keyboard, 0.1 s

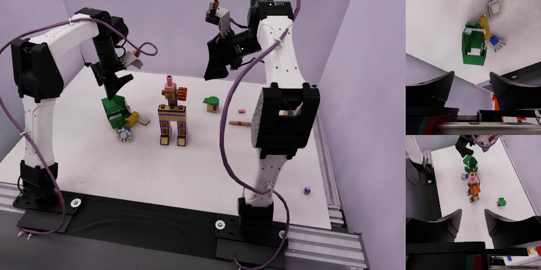R 26 396 655, -79 51 34, 40 2 92, 60. L -342 554 780, 0 100 8, 56 7 -82, 93. Camera 727, 0 71 70, 100 0 0

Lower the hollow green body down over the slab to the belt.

L> a1 f3 w1
